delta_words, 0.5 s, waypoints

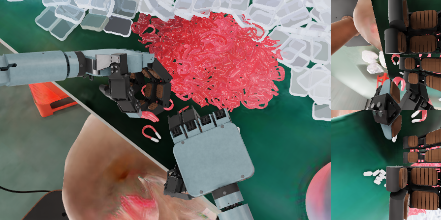R 52 736 193, 9 98 16, -6 17 -98, 22, tips -71 -79 102, -72 -107 109, -51 -120 109, -14 -82 62, 5 -92 53. L -28 689 237, 13 51 -85, 56 67 49, 17, tips -68 82 99, -72 115 108, -44 111 100, -12 82 61, 8 92 52. Camera 756, 1 94 33, 100 -1 0

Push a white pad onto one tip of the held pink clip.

R right 5 down 3 away 3 ccw 1 tipright 1 open 1r500500500l500500499 L close 2t500500500i500500500m500500500r500500500l500500501
